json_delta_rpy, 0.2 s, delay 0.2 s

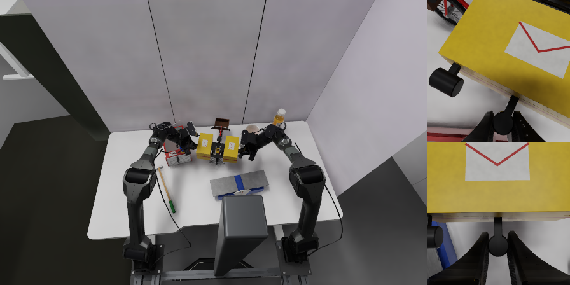R 428 -135 136, 11 52 -85, 98 -19 0, 16. L 471 109 138, 14 -51 -85, -96 -27 0, 16. Camera -127 34 1072, 55 -3 -84, -5 -100 0

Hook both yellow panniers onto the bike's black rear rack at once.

{"right": {"position": {"x": -0.3, "y": -0.1, "z": -5.2}, "grip": 0.00}, "left": {"position": {"x": -0.3, "y": -0.1, "z": -4.5}, "grip": 0.00}}
